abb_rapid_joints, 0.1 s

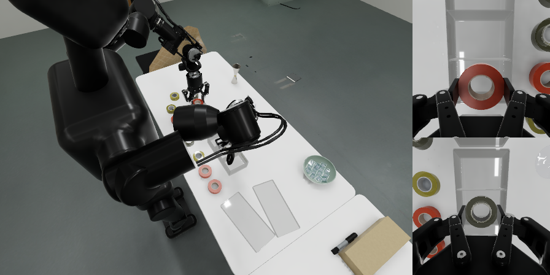R joints 99 -9 -39 71 77 -26 -34, 370 -82 82, 1 18 -98, 100 -1 1, 53. L joints -94 26 41 -74 -63 14 40, 372 211 81, -1 -17 -99, -100 1 1, 60. Camera 49 -468 846, 28 50 -82, 88 -48 0
T_ROB_R: MoveAbsJ [98.6,-8.6,-39.0,71.3,77.4,-25.5,-33.6], vmax, fine, tool0;
T_ROB_R: g_MoveTo 53.5;
T_ROB_L: MoveAbsJ [-93.5,26.0,41.2,-73.7,-63.5,13.7,39.7], vmax, fine, tool0;
T_ROB_L: g_MoveTo 59.7;

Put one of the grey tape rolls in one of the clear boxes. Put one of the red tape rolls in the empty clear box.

T_ROB_R: MoveAbsJ [98.8,-8.5,-39.2,71.3,77.6,-25.4,-33.5], vmax, fine, tool0;
T_ROB_R: g_MoveTo 12.8;
T_ROB_L: MoveAbsJ [-93.4,25.9,41.3,-73.6,-63.5,13.6,39.7], vmax, fine, tool0;
T_ROB_L: g_MoveTo 19.1;
